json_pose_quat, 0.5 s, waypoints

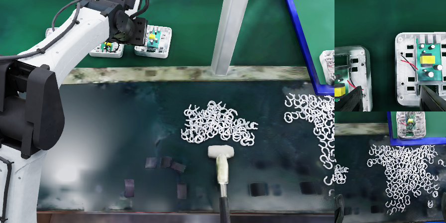R 275 -356 308, 47 -1 -88, -1 -100 1, 98. L 561 131 65, 52 -5 -85, -13 -99 -2, 58. Camera 21 13 712, 43 2 -90, 1 -100 -2
{"right": {"position": [0.275, -0.356, 0.308], "rotation": [0.006, 0.971, -0.005, 0.241], "gripper": 0.098}, "left": {"position": [0.561, 0.131, 0.065], "rotation": [0.007, 0.960, -0.067, 0.273], "gripper": 0.058}}

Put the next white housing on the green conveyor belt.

{"left": {"position": [0.515, 0.183, 0.153], "rotation": [-0.005, 0.957, -0.003, 0.291], "gripper": 0.060}}
